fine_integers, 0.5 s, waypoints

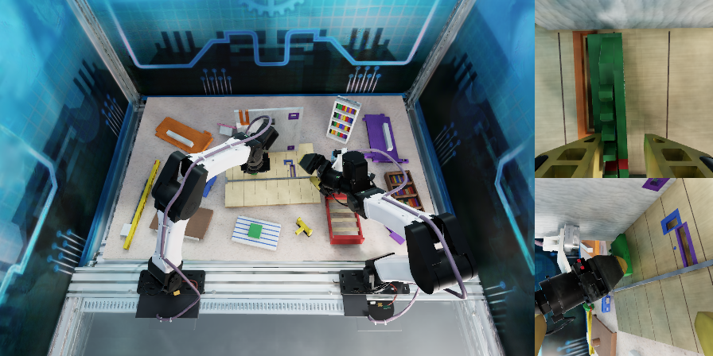R 320 -114 132, 57 70 -44, -12 -45 -88, 93. L 389 56 42, 33 1 -94, 4 -100 1, 23. Camera -152 -7 942, 48 2 -88, 0 -100 -2
31951,-11419,13205,-20054,5028,-5502,9300,38937,5566,4158,30949,689,5220,2324

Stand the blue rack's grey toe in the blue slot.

32649,-13524,13787,-20949,4388,-6413,9300,38324,5790,5480,31172,789,5292,2324
